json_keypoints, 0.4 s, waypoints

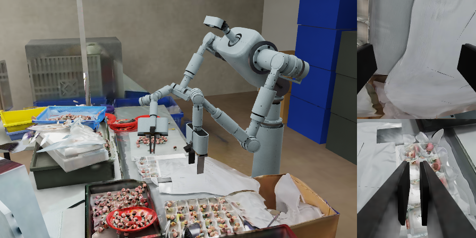R 579 138 110, 25 70 -66, 94 -33 1, 10. L 456 407 134, 1 -1 -100, 1 -100 1, 88. Camera 999 1680 857, -32 -88 -34, -94 34 0
{"right": {"points": [548.5, 53.5, 189.3, 564.7, 143.0, 109.7, 592.8, 133.1, 109.8]}, "left": {"points": [454.5, 408.7, 254.0, 456.4, 353.5, 134.6, 455.3, 461.2, 133.4]}}

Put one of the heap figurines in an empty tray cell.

{"right": {"points": [515.7, 30.1, 206.2, 507.3, 80.9, 93.5, 567.1, 65.7, 99.1]}, "left": {"points": [454.7, 408.5, 254.0, 456.7, 353.4, 134.6, 455.5, 461.0, 133.4]}}
